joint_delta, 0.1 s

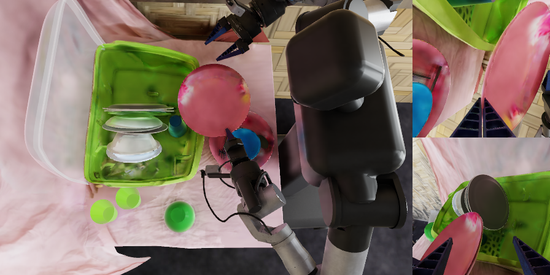R joints 47 -30 -42 -146 -111 47 -124, 272 -277 291, 85 46 -27, 38 -87 -31, 79. L joints -8 45 -40 -134 57 36 20, 238 -58 164, 28 -87 -41, 24 -35 91, 4. Camera 320 284 1261, -1 -28 -96, -100 5 0

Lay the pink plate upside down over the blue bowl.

R505512509499505499490501 L484552527499629497492496
